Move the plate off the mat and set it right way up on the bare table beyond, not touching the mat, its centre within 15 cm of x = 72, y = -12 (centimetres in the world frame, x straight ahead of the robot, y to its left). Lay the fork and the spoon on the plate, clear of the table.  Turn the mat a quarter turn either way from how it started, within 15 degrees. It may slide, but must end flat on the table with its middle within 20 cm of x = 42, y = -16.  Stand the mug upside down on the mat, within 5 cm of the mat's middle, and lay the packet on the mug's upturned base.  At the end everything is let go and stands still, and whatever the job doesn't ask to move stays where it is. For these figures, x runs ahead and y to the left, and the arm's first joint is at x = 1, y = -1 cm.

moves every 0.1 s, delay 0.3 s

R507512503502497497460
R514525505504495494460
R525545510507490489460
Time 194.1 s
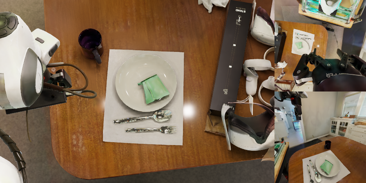C572 R442756329505599491402504481087e448664217

R534560512509487486460
R540570513510484483460
R543575513511483482465
R544576513511482482475
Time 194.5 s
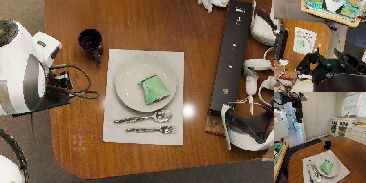C572 R446763331512599496403511477061e447663219

R543577513511483482483
R540578514511484483493
R537580514510484485500
R535583517510484486500e546503631
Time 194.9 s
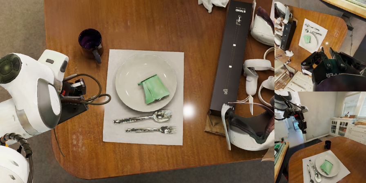C572 R460785336531594512413533463026e443661228

R537590522512482486500e579516636
R540594528515480485500e598529638
R545601534517478484500e611544641
R544598539519479485500e610552633
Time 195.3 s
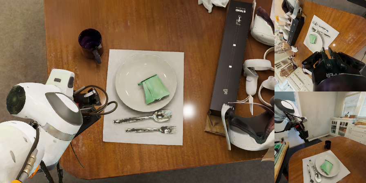C572 R470800336544587522424549457022e437659246

R536593545520479489500e607560622
R521578546519482495500e591556599
R506562542516487501500e571548574
R495545531511493505500
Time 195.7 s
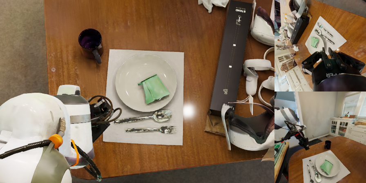C572 R480813334555579527438560450022e449660266

R493525520505498504500
R496508514503499502500
R499498511503500501500
R500495508503500500500
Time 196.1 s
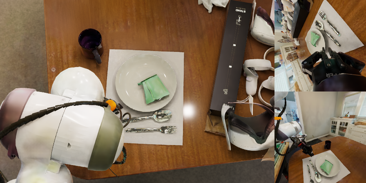C572 R486831342553571546449570450022e469671288

R501496506
R501496504
R502497502
R502498501
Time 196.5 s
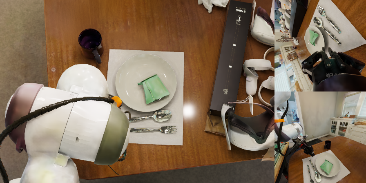C572 R485833344552572547448570451022e471674291

R501498500
hold
hold
hold
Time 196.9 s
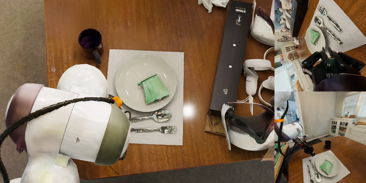C572 R485833345552571548448570452022e472674291

R506507505
R512516511
R515522514
R516530514
R514532511
R512531509
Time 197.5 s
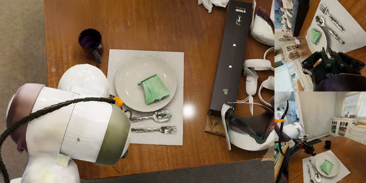C572 R486833347552570549449572453022e473675291

R510528506
R508524505
R506519503
R506517501
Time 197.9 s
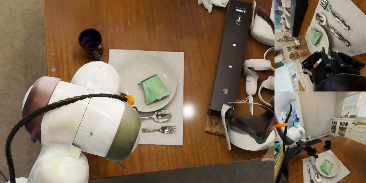C572 R490837351552569549448572454022e477679295

R505514500497499500500
R504513498497499500500
R503512497497499499500
R503511497497499499500
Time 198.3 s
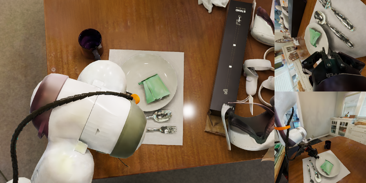C572 R491840353552570549448572454022e479682296

R502511497497499499478
R502511497497499499478
R502510498497499500482
R502506500498499500490
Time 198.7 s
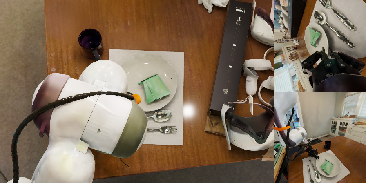C572 R492841353552570549448572454020e480682297

R502503501
R500503500
R499502499
R499502499
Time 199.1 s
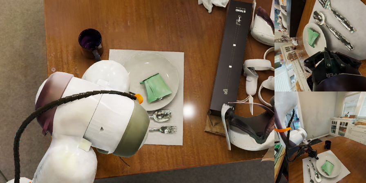C572 R492842353552570548448571452004e481684298

R499502499
R499502499
R498502499
R498490499
R498478499
R498469499
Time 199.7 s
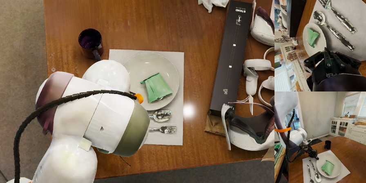C572 R493843353552570548449571452004e481684298

R498460499
R500463499
R501467498502501498497
R501473496502501497497
R501476496502501497497
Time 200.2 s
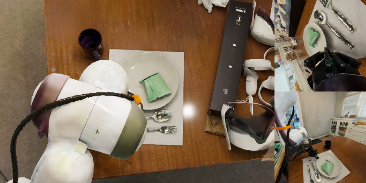C572 R492840353550573547447569450004e479681296

R501478497502501497497
R502477498502501497497
R503477500502501497497
R505479502503500497497
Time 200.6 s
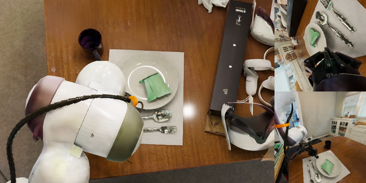C572 R492838353549573547447568450004e478679294

R506483504502500497497
R506490504
R503496503
R501501502
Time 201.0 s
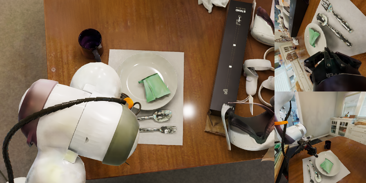C572 R491834352551572547447569451004e476677292

R499504501
R499504501
R499504501
R499504501
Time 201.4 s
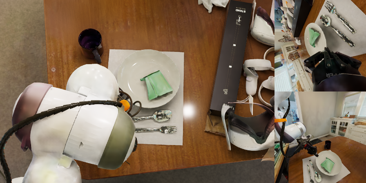C572 R492832352552571548449571451004e474675290

R499504501
R502504518500497500497
R504504535500493500497
R508504564501487501497
R510506585500482502497
R513508598500479502497
R517511603499478501497
R517515596499479501497
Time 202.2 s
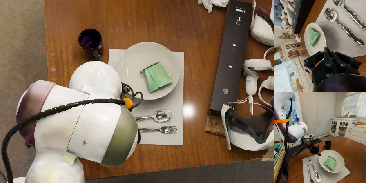C572 R493831362549570552453571448004e476677292

R515519589499480502497
R511530568499484502497
R508539549498488502497
R504543528498492501497e525548520
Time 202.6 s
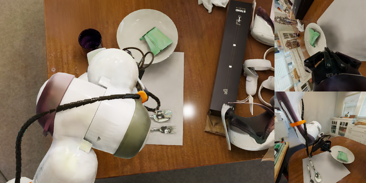C572 R497829390538570561464572440004e482685298

R501542515498495501497e523541514
R499535508499496501497
R500527506
R501518506
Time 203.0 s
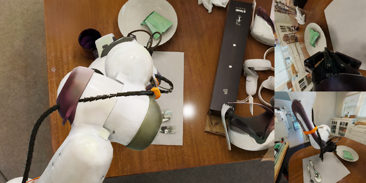C572 R499835404531570564470571437004e488696304

R501513506
R499512503e510514501
R499512502e510513500
R499512501
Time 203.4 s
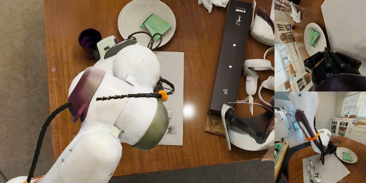C572 R499841405529571564470570435004e492701305

R500512500
R499512500500499500519
R499512500500500500519
R499510500500500501516
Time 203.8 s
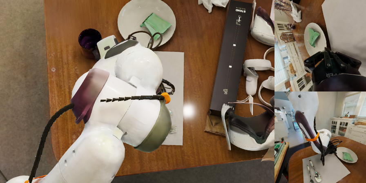C572 R499841405529571564471571436004e494703305

R498507500499500501508
R498505499
R499502498
R499501498
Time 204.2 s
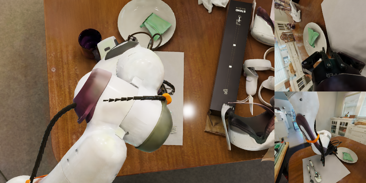C572 R500843406529570565472571436022e494704305

hold
hold
hold
hold
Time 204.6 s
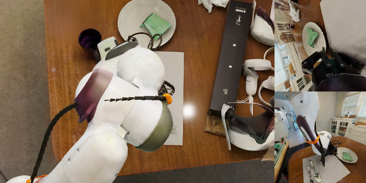C572 R499844406529571565471571436022e495705305

hold
hold
hold
hold
hold
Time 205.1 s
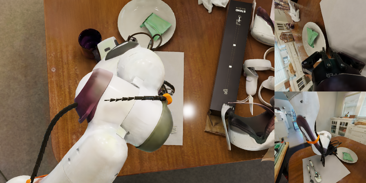C572 R499844406529571565471571436022e495705305

hold
hold
hold
hold
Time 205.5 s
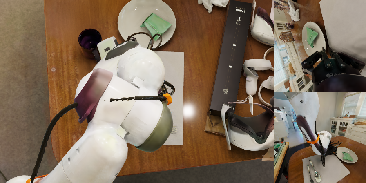C572 R499845406528571564471570435022e495705305

hold
hold
hold
hold
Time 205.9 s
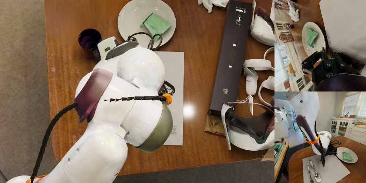C572 R499845406529571564471570435022e495705305

hold
hold
R496491493
R493483485
R492472471500506502500
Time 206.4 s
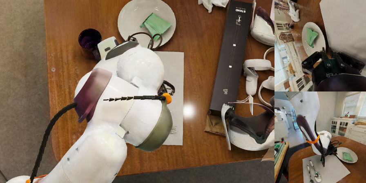C572 R499845406529571564471570435022e494705305

R492462460499512503500e488453473
R499463454497523506507
R507467451496532507507
R513474451495538507505
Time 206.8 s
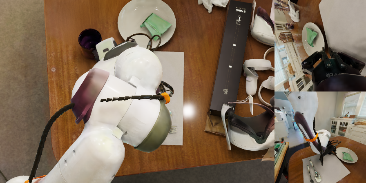C572 R498842402529573562469569435022e493701304

R516480451494540506500
R518485450494541506500
R518489450494541507500
R517492449496541507500
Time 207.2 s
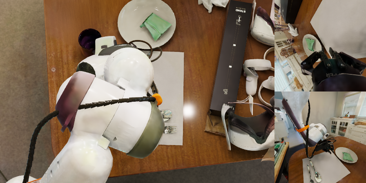C572 R498834391538579547442561446029e488690299

R516494448497541508500
R515496446499542508500
R515498445500543509500
R512500445502543509500
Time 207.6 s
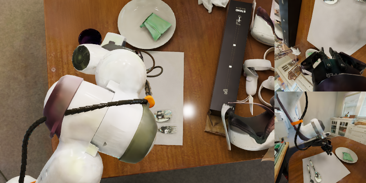C572 R502830379544586525417550474029e484684295

R510501445504543509500
R507503445505543508500e499487481
R504504445507543509500e499487481
R502504446508543510500
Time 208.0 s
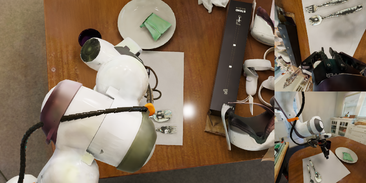C572 R506830367540591508409539514029e484680291

R502504446508543510500
R503504446508543510500
R502504446508542510500
R501505446507542510500
